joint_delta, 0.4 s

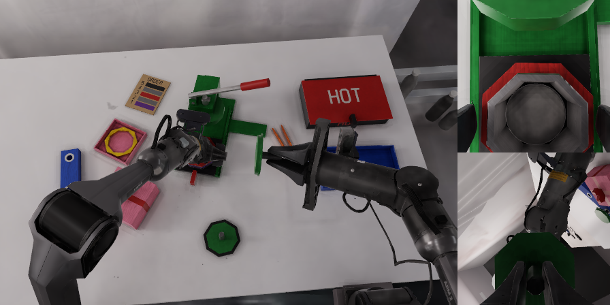R joints 6 65 -39 86 61 22, 249 -99 290, 44 87 -24, -63 11 -76, 12. L joints -39 114 -73 15 30 -34, 389 50 44, 40 -11 -91, -27 -96 0, 92. Camera -3 0 860, 42 -3 -91, -7 -100 0

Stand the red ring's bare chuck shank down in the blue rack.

R500500500500500500488 L514419462363597556501
